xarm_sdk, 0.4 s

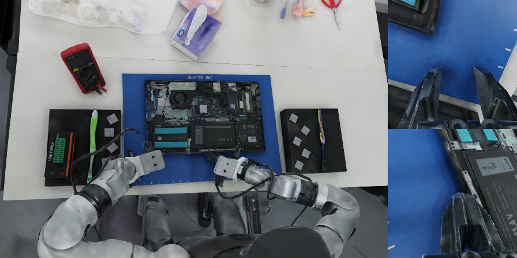R 246 -13 19, 44 64 -62, 90 -31 32, 0. L 215 190 17, 14 -27 -95, -95 -30 -5, 34. Camera 150 200 858, 20 -20 -96, -3 -98 19
right.set_servo_cartesian([246.5, -12.8, 19.2, 153.1, -45.6, 91.0])
right.set_gripper_position(0)
left.set_servo_cartesian([214.8, 189.6, 16.8, -176.9, -17.0, -73.3])
left.set_gripper_position(340)

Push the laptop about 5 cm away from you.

right.set_servo_cartesian([245.7, -15.8, 28.9, 146.5, -44.3, 91.9])
left.set_servo_cartesian([212.7, 190.4, 31.1, -180.2, -14.7, -72.2])
left.set_gripper_position(348)
